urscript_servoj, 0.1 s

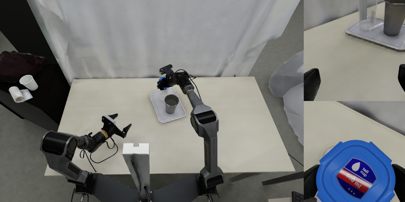R joints 15 127 -115 10 47 -20, 549 -105 169, 50 30 -81, 52 -86 0, 87. L joints -12 94 -13 28 -58 -7, 303 143 127, 75 -55 -36, -59 -80 -1, 98. Camera -119 -32 990, 54 1 -84, 1 -100 0
servoj([0.2631, 2.2101, -2.0045, 0.1754, 0.8266, -0.3467]) # right
rq_move(31) # right
servoj([-0.2079, 1.6331, -0.2316, 0.4861, -1.0187, -0.1191]) # left
rq_move(3) # left

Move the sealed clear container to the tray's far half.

rq_move(0) # right
servoj([-0.2210, 1.5842, -0.2569, 0.4532, -0.8861, -0.1729]) # left
rq_move(105) # left
